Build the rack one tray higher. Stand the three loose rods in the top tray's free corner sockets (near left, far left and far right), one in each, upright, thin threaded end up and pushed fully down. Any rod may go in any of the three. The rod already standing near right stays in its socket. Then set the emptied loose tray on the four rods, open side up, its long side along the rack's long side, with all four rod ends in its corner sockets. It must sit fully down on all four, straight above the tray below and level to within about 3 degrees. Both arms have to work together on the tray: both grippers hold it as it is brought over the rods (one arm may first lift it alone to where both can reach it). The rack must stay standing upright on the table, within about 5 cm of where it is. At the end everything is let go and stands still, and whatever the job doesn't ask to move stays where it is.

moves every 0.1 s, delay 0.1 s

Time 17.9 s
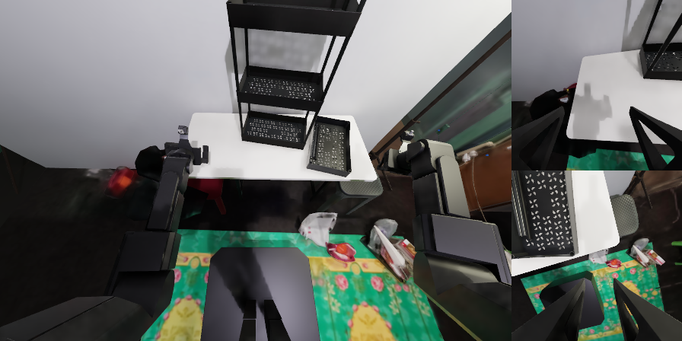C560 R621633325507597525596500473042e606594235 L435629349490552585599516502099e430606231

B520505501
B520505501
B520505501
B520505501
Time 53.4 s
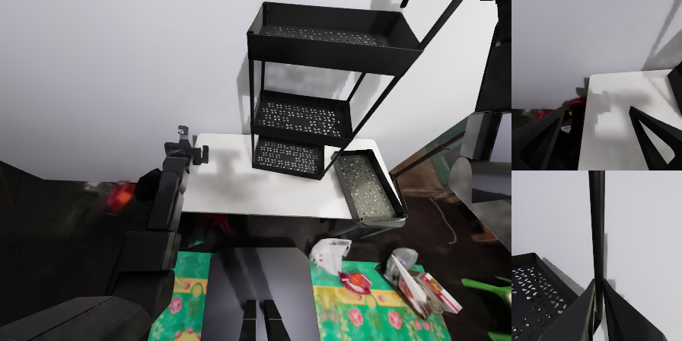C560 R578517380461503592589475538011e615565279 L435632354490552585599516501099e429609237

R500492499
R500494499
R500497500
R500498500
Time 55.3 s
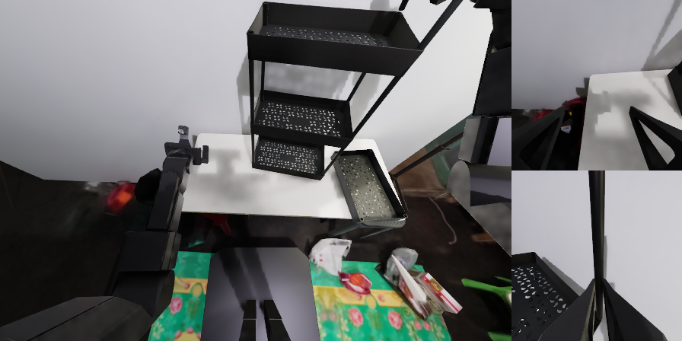C560 R578518380461501592589474538011e615566277 L435632354490552585599516501099e429609237

R501503500
R501503500
R500502500
hold
hold
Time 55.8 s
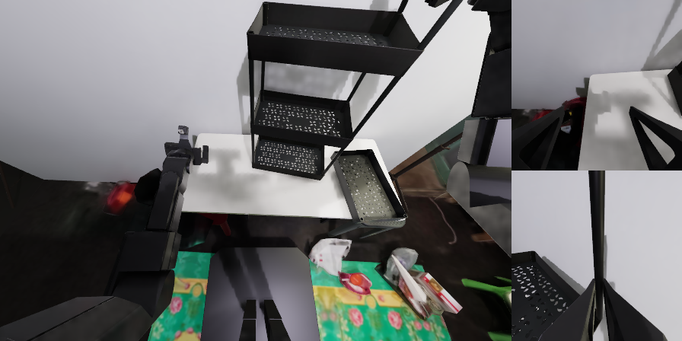C560 R578519380461501592589474538011e615566277 L435632354490552585599516501099e429609237

hold
R500501500499501501490
R500503500
R498503500
R498503501
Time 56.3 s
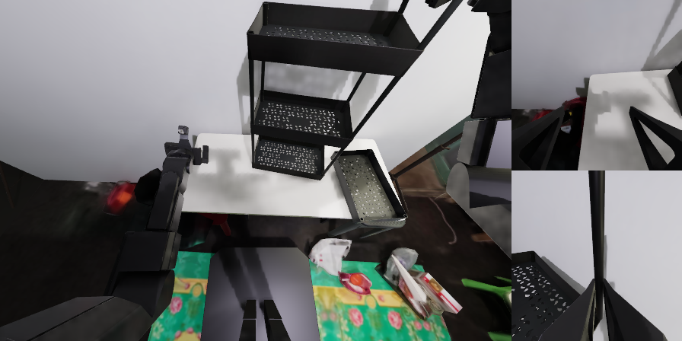C560 R578520380462501592589475537011e615567277 L435632354490552585599516501099e429609237

R497504501
R497504500
R496505500
R495504500
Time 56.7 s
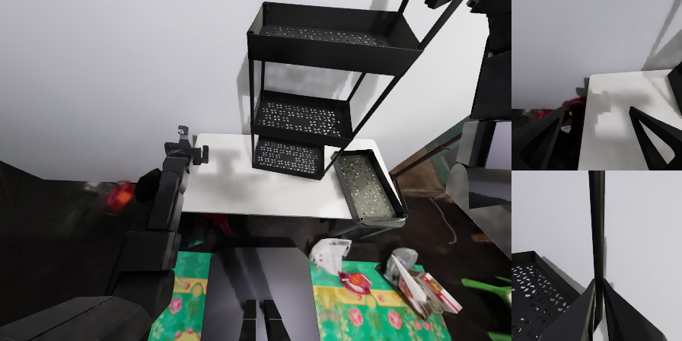C560 R578520379462501592589474537011e615567277 L435632354490552585599516501099e429609237

R495504500
R496502501
R497501501
R497501501
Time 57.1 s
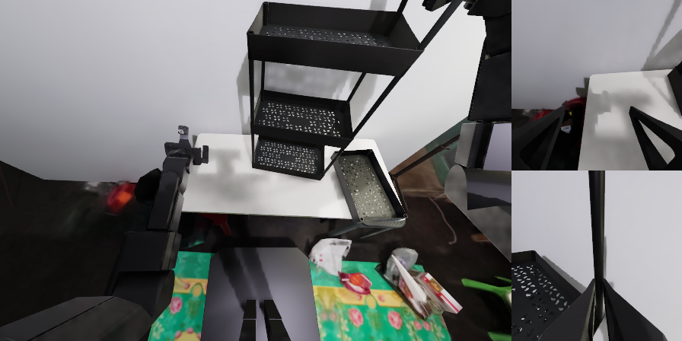C560 R578521379462501593589475537011e614568276 L435632354490552585599516501099e429609237

R497501501
R497501501
R497501500
R497501500
R498501500
R498500500
hold
R500501501498499502490
R502501502496499504490
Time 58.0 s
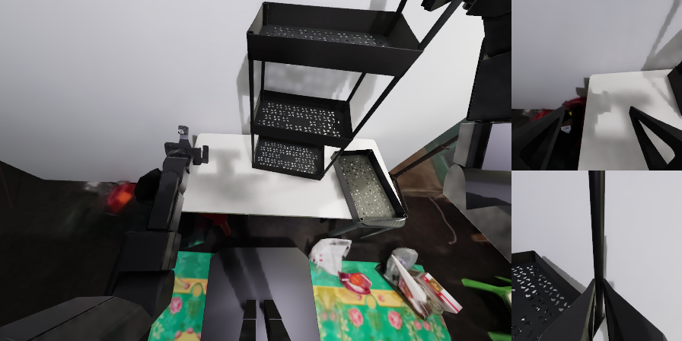C560 R577521379462502593590476537011e614568277 L435632354490552585599516501099e429609237

R505501503496499507490
R508500504497500509490
R510502505496500509490
R509504504496500508490
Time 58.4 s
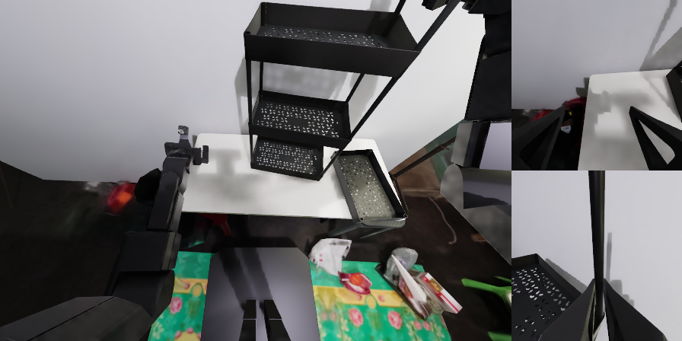C560 R578521380460502592591487540011e613569277 L435632354490552585599516501099e429609237

R509505504497501506490
R509505504497501506490
R510505504496501507490
R509505504497501506490
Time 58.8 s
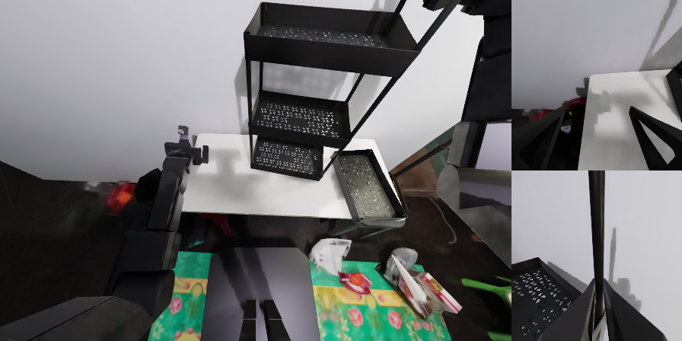C560 R580523380459503591591495541011e612570277 L435632354490552585599516501099e429609237

R509504503498501505490
R508502503498501504490
R507501503
R506501502
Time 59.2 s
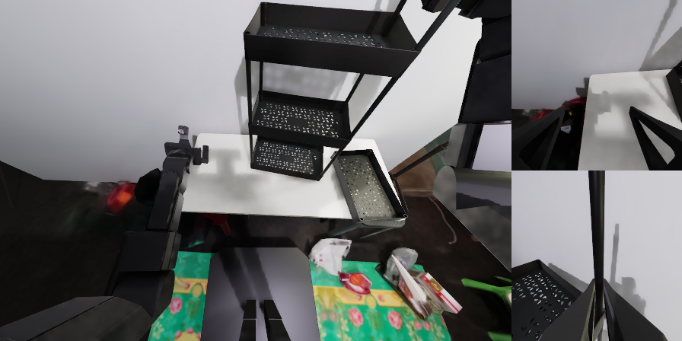C560 R580524381459503591591499541011e612571277 L435632354490552585599516501099e429609237

R506501502
R506501502
R506501502
R505501502
R504501502
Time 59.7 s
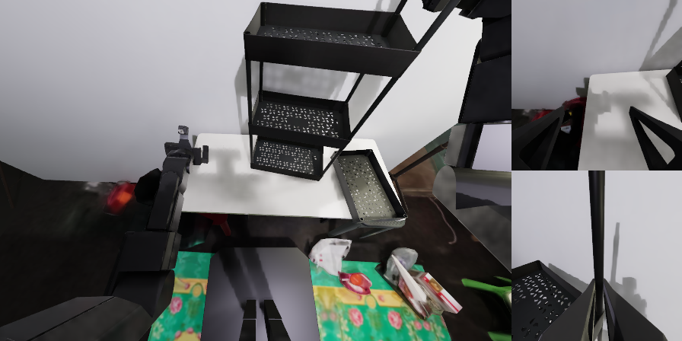C560 R581524381459502591591500541011e611571277 L435632354490552585599516501099e429609236

R504501501
R503500501
R502501501
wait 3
R500499500
R499498500
R499497500
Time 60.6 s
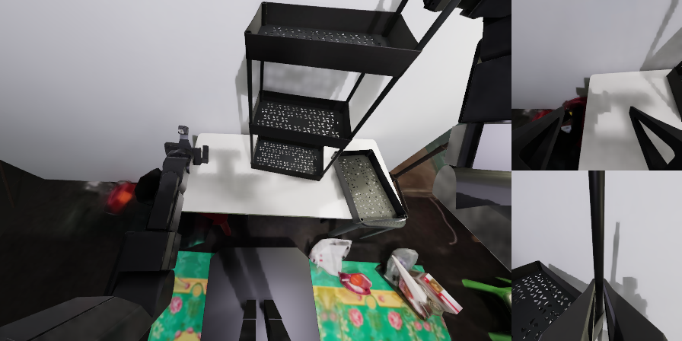C560 R581524381460503592592501540011e611571277 L435632354490552585599516501099e429609237

R499497500
R499497500501500499507
R499497500
R498497499
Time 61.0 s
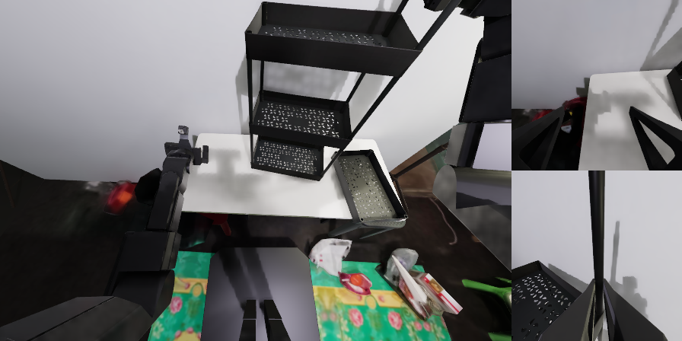C560 R582524381460503592592501540012e611571277 L435632354490552585599516501099e429609237

R498497499
R498497499
R498496499501500500508
R499496499
R499497499
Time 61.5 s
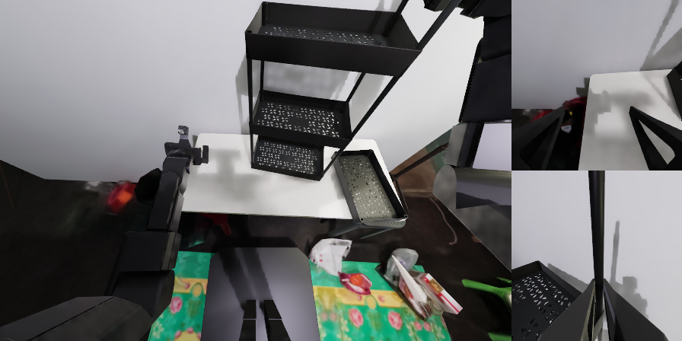C560 R582524381460503592592501540012e611571277 L435632354490552585599516501099e429609237

R498497499
R499497499
R499497499500500500514
R499498500
R498497499500499500495
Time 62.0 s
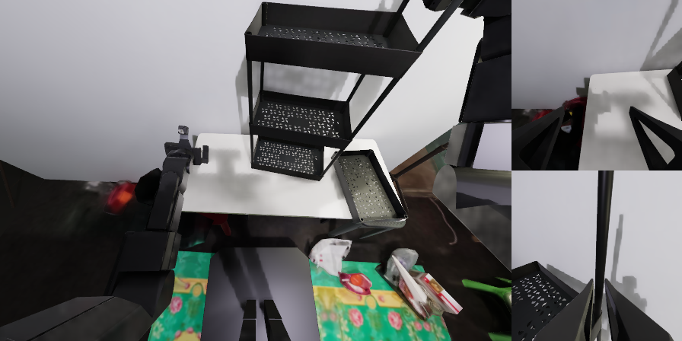C560 R582524382461503592592501539024e611571277 L435632354490552585599516501099e429609237

R499498499500499500488
R499498499500500500493
hold
R499498499
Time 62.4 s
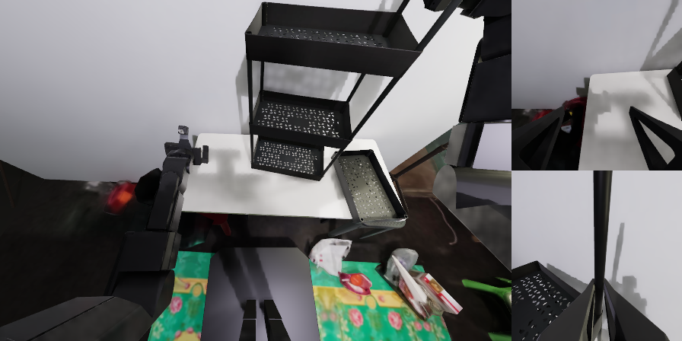C560 R582524381461503592592501539013e611571277 L435632354490552585599516501099e429609237

hold
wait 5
R500499500500500500513
R500499500500500500513
R500499500500500500508
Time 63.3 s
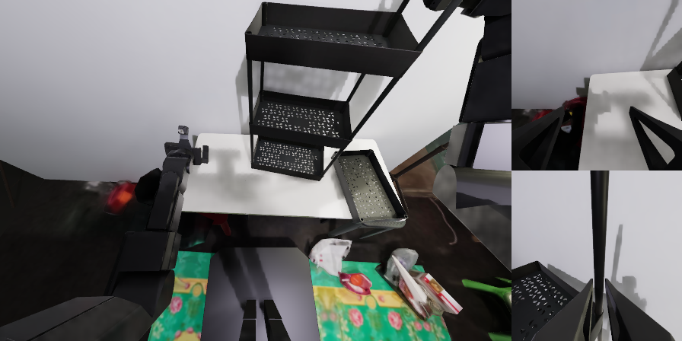C560 R582524381461503592592501539024e611571277 L435632354490552585599516501099e429609237

hold
hold
hold
hold
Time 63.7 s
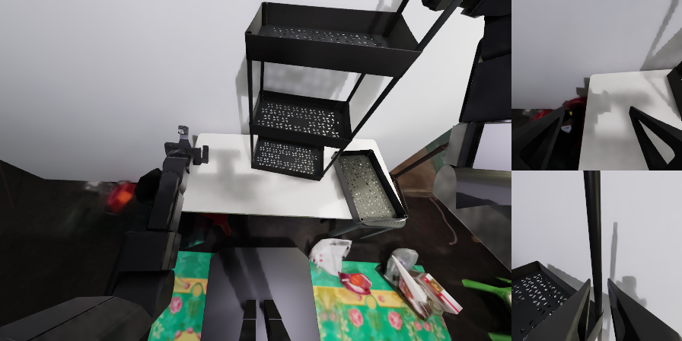C560 R582524381461503592592501539025e611571277 L435632354490552585599516501099e429609237

hold
hold
hold
hold
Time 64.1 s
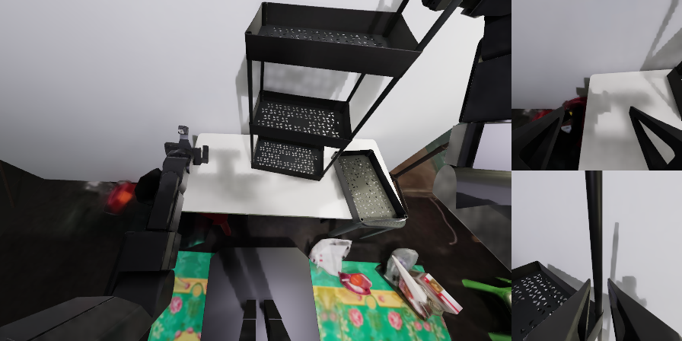C560 R582524381461503592592501539025e612571277 L435632354490552585599516501099e429609237

hold
R501498497500500500510
R503498493500500500510
R505496486501499500506
R511497482
R519495473
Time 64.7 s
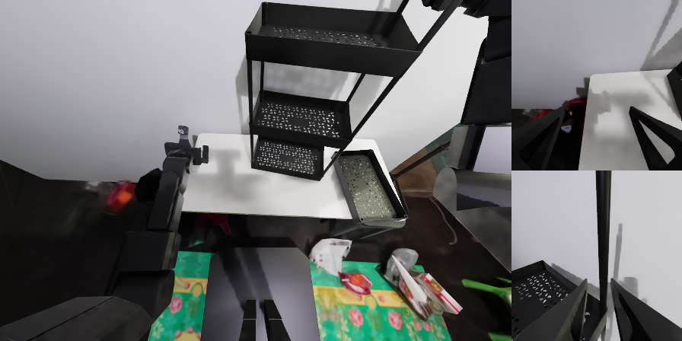C560 R582523377459503591591501541034e613572274 L435632354490552585599516501099e429609237

R520492466500501500500
R526507470493501499500
R531523477487500499500
R540542485481500499500
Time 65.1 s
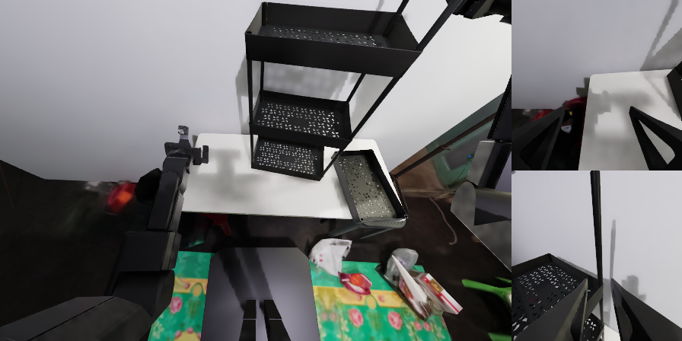C560 R590527366457512590590505542034e620572265 L435632354490552585599516501099e429609237

R546554488476499499500
R551562493473500500500
R552563496472501500500
R548565496472501500500
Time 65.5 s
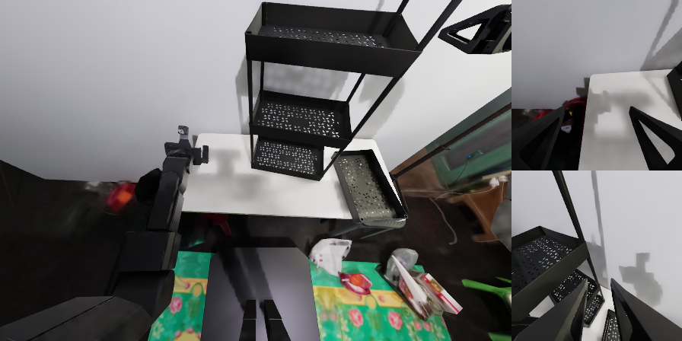C560 R606548360454542578589518543034e627567256 L435632354490552585599516501099e429609237

R545568496471500500500
R540567495472500501500
R538564495474502501500
R530563491475502501496e507479508
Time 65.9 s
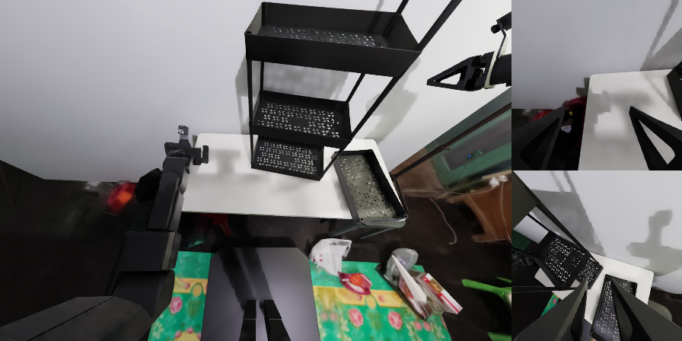C560 R619574357453569555588532536034e630561256 L435632354490552585599516501099e429609237

R525564488475502500500e505479510
R517568480475503496491
R504568478477505498493
R484567472481504498491
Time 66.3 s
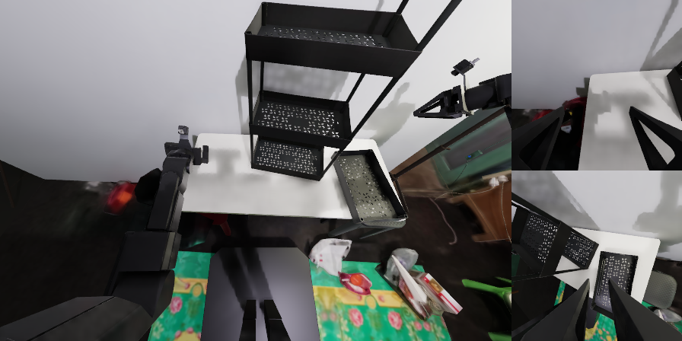C560 R625597351455583533589539522024e631558258 L435632354490552585599516501099e429609237

R468569470484505498494e499513486
R462565466488501497500e500512482
R465557465490499496500
R477556466493501496500
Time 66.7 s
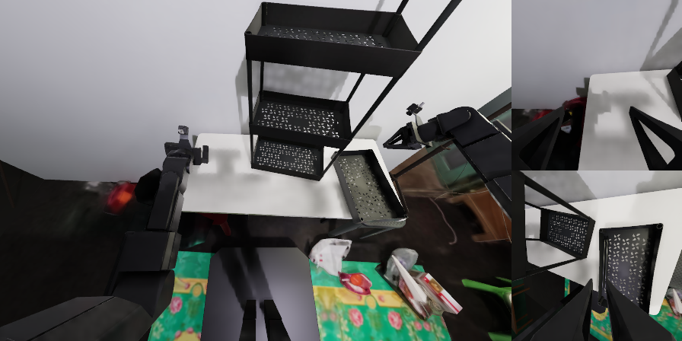C560 R614623340460589521591540506019e629565253 L435632354490552585599516501099e429609237

R477559466495499498500
R480558471496498499500
R486555476496499500500
R495545485497501500500
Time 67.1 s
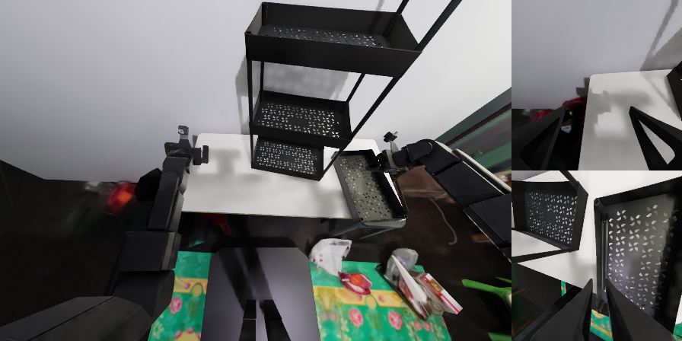C560 R606643331461590518592538507019e627571249 L435632354490552585599516501099e429609237

R502540488497501499500
R502529491497501499500
R502521494497502499500
R502511496
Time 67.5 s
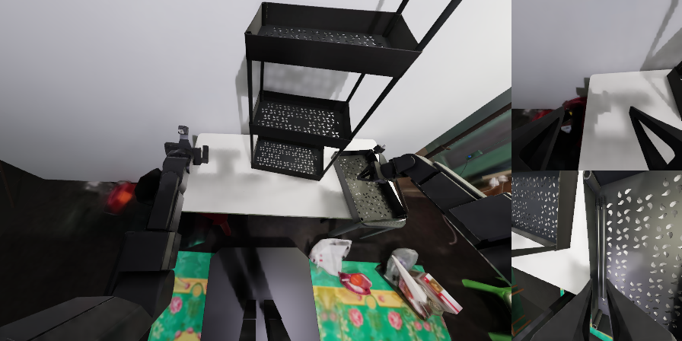C560 R606654328462591517592538505019e624575250 L435632354490552585599516501099e429609237

R501507496
R501504497
R501504497
R501504497
R501504497
R500503498
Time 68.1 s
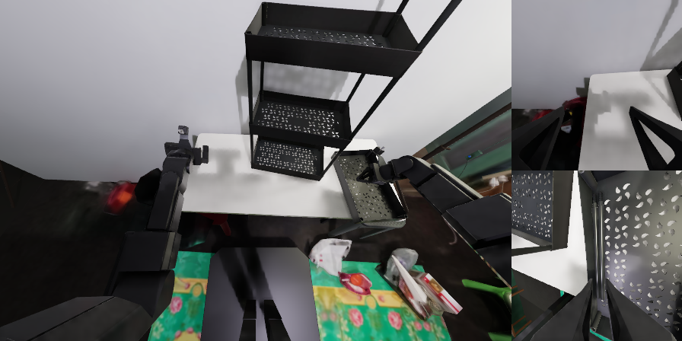C560 R606656327462591516593538504019e623576250 L435632354490552585599516501099e429609237

hold
hold
hold
hold
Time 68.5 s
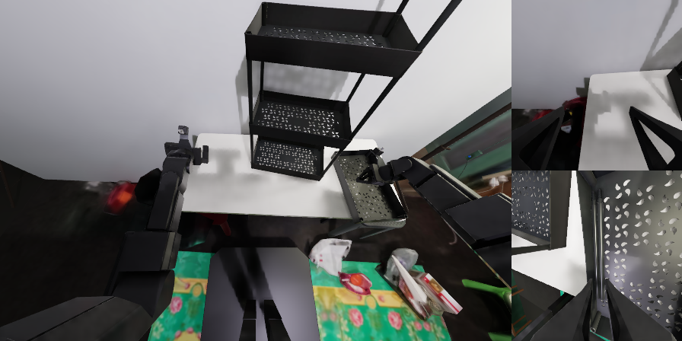C560 R606656327462591516593538504019e623576251 L435632354490552585599516501099e429609237

hold
R500501500498499500500
R500503500496498500500
R499507502493497500500
R499510502489496499500
R497514502492498499500
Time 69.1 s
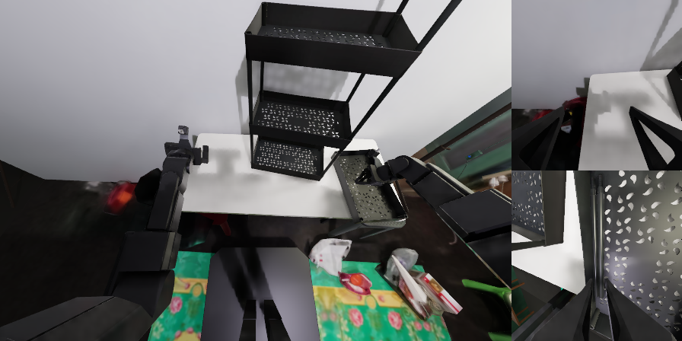C560 R606660326462592503592538505019e621576255 L435632354490552585599516501099e429609237

R496515502496500500500
R497513499497500500500
R499510500497500500500
R499505503
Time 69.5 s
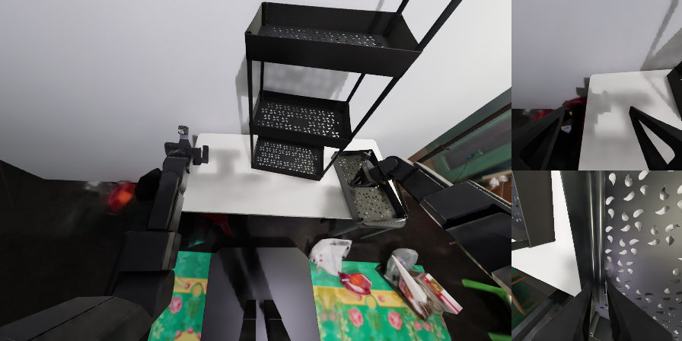C560 R603666325462592498592538505019e617578261 L435632354490552585599516501099e429609237

R499504503
R499505501
R498505501
R497504502
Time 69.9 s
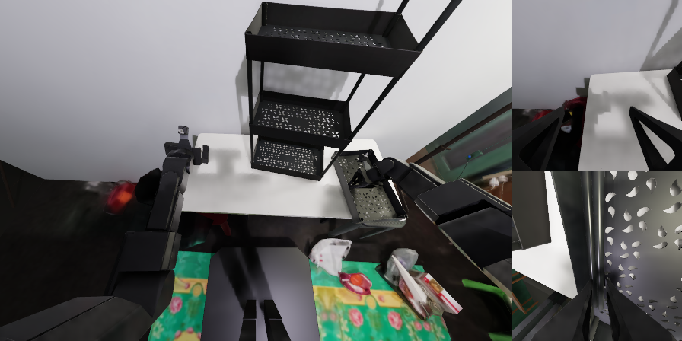C560 R603668325462592498592538505019e615579264 L435632354490552585599516501099e429609237

R497502503
R499499503
R500497503
R500497503
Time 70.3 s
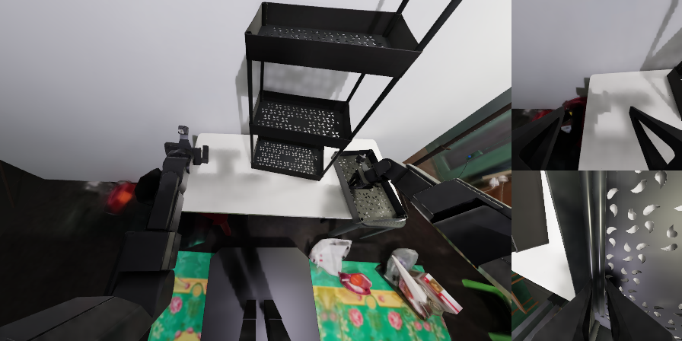C560 R602670325462592498592538504019e614579265 L435632354490552585599516501099e429609237

R500497503
R500497503
R500497502
R500497502
R500498501
